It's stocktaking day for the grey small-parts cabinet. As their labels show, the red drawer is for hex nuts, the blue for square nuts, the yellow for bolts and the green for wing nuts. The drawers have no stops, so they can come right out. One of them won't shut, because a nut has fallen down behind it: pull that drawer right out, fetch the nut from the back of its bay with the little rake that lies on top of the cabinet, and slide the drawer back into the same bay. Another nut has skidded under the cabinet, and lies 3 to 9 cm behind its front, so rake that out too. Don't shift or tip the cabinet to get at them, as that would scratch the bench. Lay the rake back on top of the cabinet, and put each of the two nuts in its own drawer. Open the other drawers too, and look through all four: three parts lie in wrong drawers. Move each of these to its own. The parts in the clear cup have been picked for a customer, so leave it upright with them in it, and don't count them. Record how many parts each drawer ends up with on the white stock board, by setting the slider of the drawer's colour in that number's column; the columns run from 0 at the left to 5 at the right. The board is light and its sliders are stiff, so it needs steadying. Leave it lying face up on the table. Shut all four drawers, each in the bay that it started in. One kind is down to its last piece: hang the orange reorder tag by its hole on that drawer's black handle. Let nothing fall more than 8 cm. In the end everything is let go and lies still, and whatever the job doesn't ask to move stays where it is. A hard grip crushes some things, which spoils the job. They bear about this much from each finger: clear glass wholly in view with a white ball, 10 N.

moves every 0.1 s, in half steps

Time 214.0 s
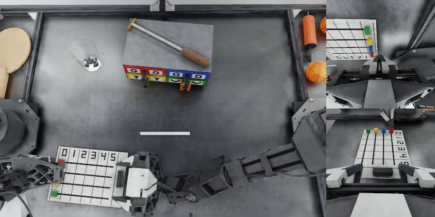C573 R466665249413549507492500400076 L422666262502595531400500508000

R503522507
R501514508
R500510506
R502506504
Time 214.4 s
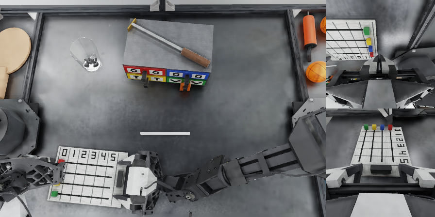C573 R466667250414550508491500400076 L421666262503595531400500509000

R502504499
R500502500
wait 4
R500502500500500500460
R500500500500500500460
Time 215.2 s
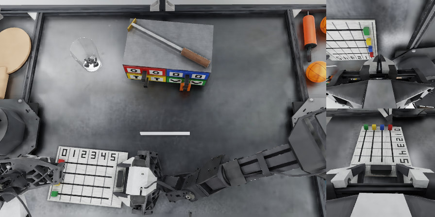C573 R466667250414550508491500400063 L421666262503595532400500509000

R500502500500500500460
R502500499500500500460
R501500502500500500460
R500500500500500500460
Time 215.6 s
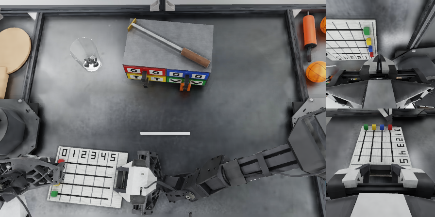C573 R466667250414550508491500400043 L421666262503595532400500509000

R503502501500500500460
hold
hold
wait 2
L525500498498500494500
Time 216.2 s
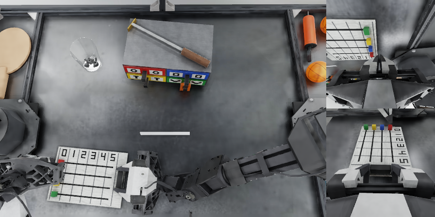C573 R466667250414550508491500400043 L422666262503595532400500509000

L552500496497500488500
L572500492498498484500
L580498488497498482500
L583496487497500482500
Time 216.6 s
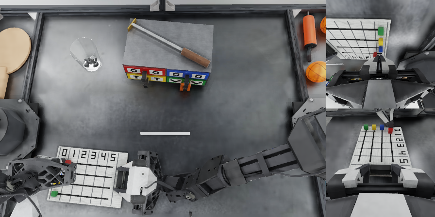C573 R466667250414550508491500400043 L431667262510594532401507509000

L587494485496500480500
L589492485496500480500
L587492485496500480500
L583492487494498481500
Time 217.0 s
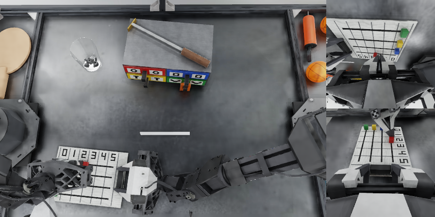C573 R466667250414550508491500400043 L443668260518593531402516510000

L575492488495498483500
L564490488496498484500
L546490492497500488500
L540490492495500489500
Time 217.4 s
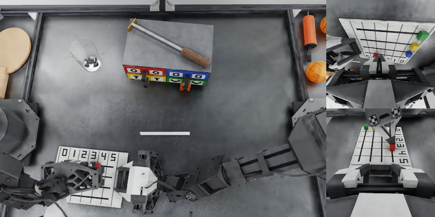C573 R466667250414550508491500400043 L451668259523592530403521510000

L540490492495498489500
L540490492495498489500
L538490493496500491500
L534490494496498491500
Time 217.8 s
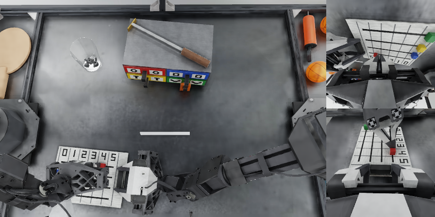C573 R466667250414550508491500400043 L455668259526592530404524510000

L536490494496498491500
L536490494496498491500
L532490493496498491500
L524490494495498493500
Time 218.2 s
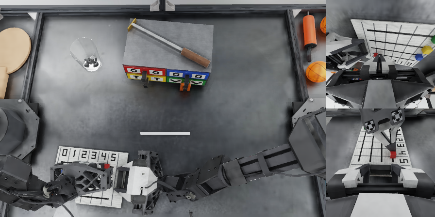C573 R466667250414550508491500400043 L457668259528591530404526510000

L520490496496498495500
L518490497496500495500
L517490495496500495500
L517490495498500494500
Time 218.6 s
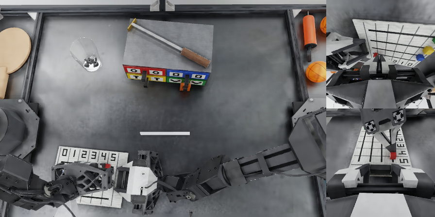C573 R466667250414550508491500400043 L458668258529591529404527509000

L514490496
L508494499
L504496500
L504496498
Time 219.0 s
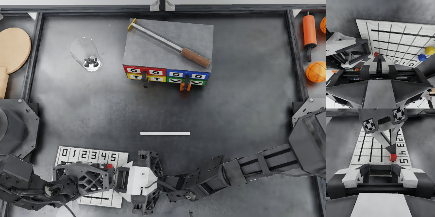C573 R466667250414550508491500400043 L459667258530591529405528509000

hold
hold
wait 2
L469500504500500506500
L440500506501500513500
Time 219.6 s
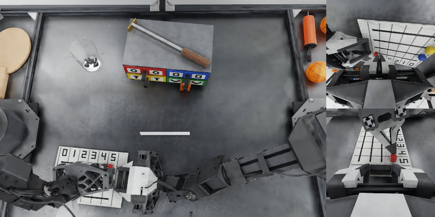C573 R466667250414550508491500400043 L458666258530591528404528508000

L413504510502500521500
L425506507503502518500
L422508511503500518500
L414508512504502520500
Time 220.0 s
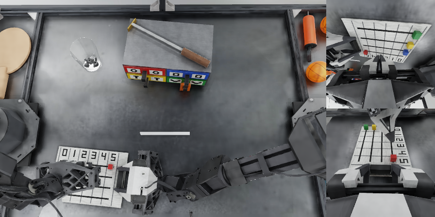C573 R466667250414550508491500400043 L447665259522593529402520508000

L401508513503502523500
L424508510503502518500
L422510511503502518500
L412510513505502522500
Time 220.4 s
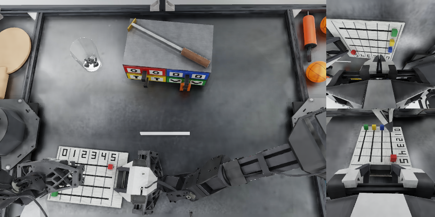C573 R466667250414550508491500400043 L435665260513595529401512508000

L400510516506502524500
L423508513504502520500
L442510485504502516500
L453510459503502512500
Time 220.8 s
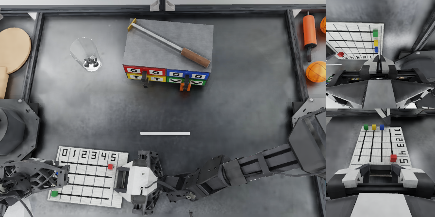C573 R466667250414550508491500400043 L425665259506595530400504508000

L464508465504504509500
L478508483503502507500
L487508499504500505500
L490506502
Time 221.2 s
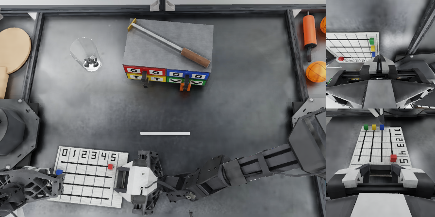C573 R466667250414550508491500400043 L423666255505595530400502509000

L489506505
L489506505
L515506500
L540506498
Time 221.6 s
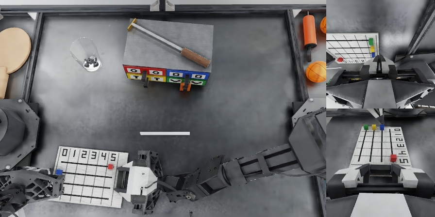C573 R466667250414550508491500400043 L423666255503595531400500509000

L563502495
L572500496
L569498495
L563498495
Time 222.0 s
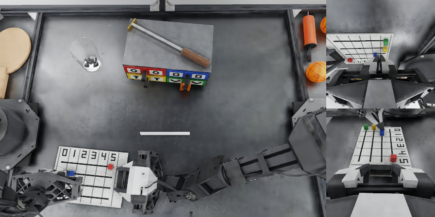C573 R466667250414550508491500400043 L432667254502595532400499509000

L553498497
L536498498
L530496500
L530496500
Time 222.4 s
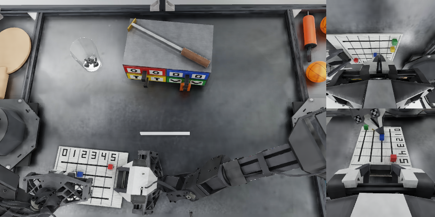C573 R466667250414550508491500400043 L439667253502595532400499509000

L530496498
L528498499
L524498501
L526496500
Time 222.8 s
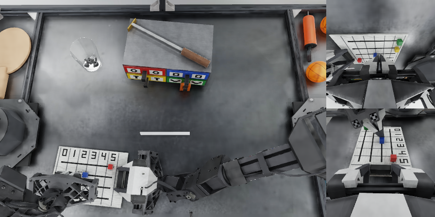C573 R466667250414550508491500400043 L442667253502595532400499509000

L524496501
L520496500
L514496503
L512496502
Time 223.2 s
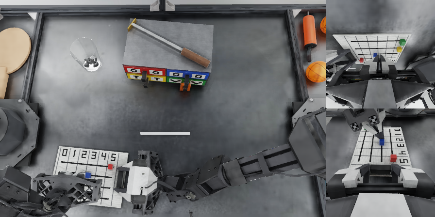C573 R466667250414550508491500400043 L444667253502595532400499509000

L510496502
L512496502
L508496503
L507496501
L505498502
L504498500
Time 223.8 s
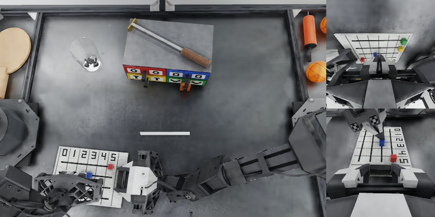C573 R466667250414550508491500400043 L445667253502595532400499509000

hold
hold
hold
L470498502
L440500506
